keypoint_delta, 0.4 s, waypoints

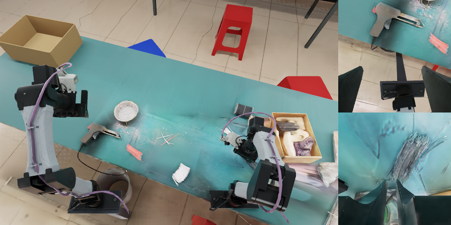R 377 921 304, 1 100 -1, 55 0 84, 13. L -374 673 409, 1 89 46, 100 0 -2, 87. Camera 978, 0 85 53, 100 0 0

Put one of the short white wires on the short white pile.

R371477545515501517487498514 L500500500500500500500500500
